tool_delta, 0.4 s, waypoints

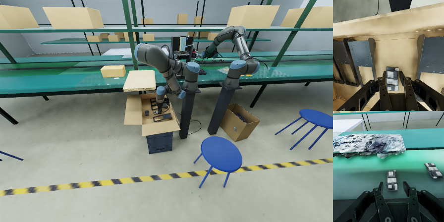R 643 470 1958, -7 71 70, 99 0 10, 62. L -76 762 932, -7 98 20, 21 21 -95, 43. Camera 1254, 0 63 78, 100 0 0

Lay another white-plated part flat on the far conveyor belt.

R500500500 L500499500500500500457
